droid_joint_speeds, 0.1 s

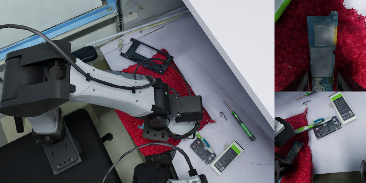R joints 53 71 33 -10 26 56, 250 -24 108, 71 21 -67, -7 -93 -37, 98. L joints -25 98 55 -41 -2 14, 274 109 24, 9 -1 -100, -62 -78 -5, 36. Camera 139 -25 803, 16 31 -94, 89 -47 0

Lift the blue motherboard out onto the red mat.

[-0.01, 0.01, 0.02, 0.06, 0.04, -0.03, 0.00, -0.05, -0.32, 0.23, -0.63, -0.01, -0.05, 0.63]
